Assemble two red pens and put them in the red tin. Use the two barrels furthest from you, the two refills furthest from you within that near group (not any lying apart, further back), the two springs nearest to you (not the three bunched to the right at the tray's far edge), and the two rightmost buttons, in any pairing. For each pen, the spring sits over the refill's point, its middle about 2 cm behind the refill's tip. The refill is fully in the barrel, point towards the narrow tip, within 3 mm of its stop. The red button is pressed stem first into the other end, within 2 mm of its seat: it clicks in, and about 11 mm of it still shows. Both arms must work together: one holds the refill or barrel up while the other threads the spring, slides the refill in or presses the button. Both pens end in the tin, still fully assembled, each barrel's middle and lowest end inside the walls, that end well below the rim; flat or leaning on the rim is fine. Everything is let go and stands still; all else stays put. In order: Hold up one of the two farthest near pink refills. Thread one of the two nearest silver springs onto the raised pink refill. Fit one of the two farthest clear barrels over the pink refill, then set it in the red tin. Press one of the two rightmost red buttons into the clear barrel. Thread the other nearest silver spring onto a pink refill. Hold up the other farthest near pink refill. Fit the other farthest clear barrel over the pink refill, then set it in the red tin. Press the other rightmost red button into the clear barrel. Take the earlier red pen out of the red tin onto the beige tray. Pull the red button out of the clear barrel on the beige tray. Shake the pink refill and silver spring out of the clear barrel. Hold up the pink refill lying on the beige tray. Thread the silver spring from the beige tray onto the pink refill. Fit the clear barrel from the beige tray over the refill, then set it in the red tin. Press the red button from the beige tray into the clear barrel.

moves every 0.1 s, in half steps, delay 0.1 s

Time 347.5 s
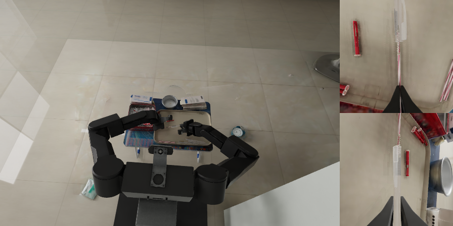C558 R517798411439561551486429569008e602741341 L487796405533594507519501402001e400734374

R494490502
R484492501
R478494497
R468494494
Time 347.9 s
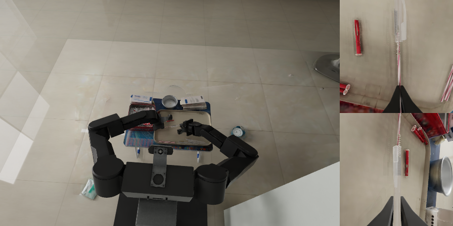C558 R517798412440561551486429569008e601741342 L486796406533594507520501402001e400734374

R463494490
R459492487
R463492486
R465492484498496506500 L504500498
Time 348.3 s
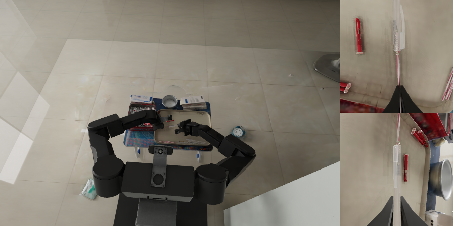C558 R514798412442562552485429568008e599743343 L486796406532594507520501402001e400734374

R467492484498496506500 L504500498
R471492484498496506500 L502500496
R475492486
R473492486
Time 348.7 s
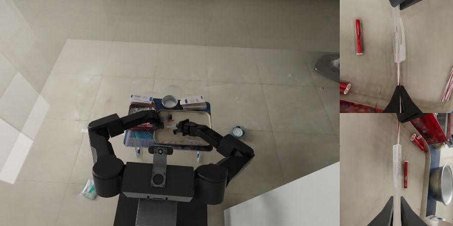C558 R511798412441562552485429569008e598744344 L486796406533594507520501402001e400734374

R471490486
R477490487
R483490489
R485490489
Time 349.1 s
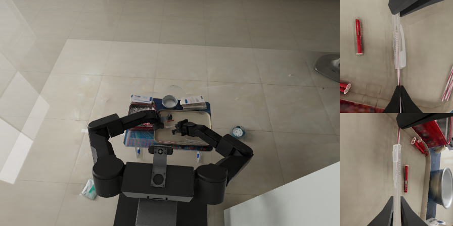C558 R509798411441562551485429569008e597744345 L486796406533594507520501402001e400734374

R485492489
R488492493
R489496493
R491496493
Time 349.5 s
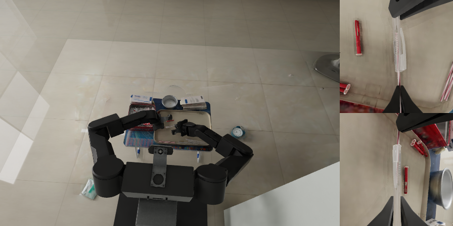C558 R508797411440562551485429569008e597744345 L486796405533594507519501402001e400734374

R496500494
hold
hold
hold
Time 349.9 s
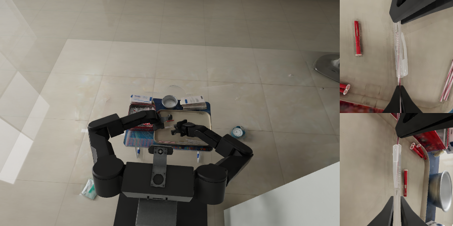C558 R507797410439561551485429569008e597744345 L487796405533594507519501402001e400734374

hold
hold
hold
R502502500500502500507 L500500502500500500516
L500500502500500500516
